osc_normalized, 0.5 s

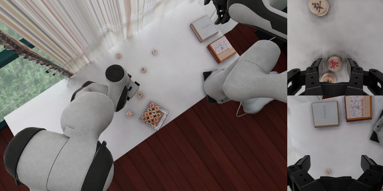R 272 -419 312, 0 1 -100, -99 15 0, 85. L 270 40 22, 0 0 -100, -35 93 0, 42. Camera 69 54 1061, 10 -8 -99, -56 -83 1

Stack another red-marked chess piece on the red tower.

[0.000, 0.000, 0.000, 0.000, 0.000, 0.000, -1.00, -0.041, 0.016, 0.073, 0.004, 0.001, 0.002, 1.00]
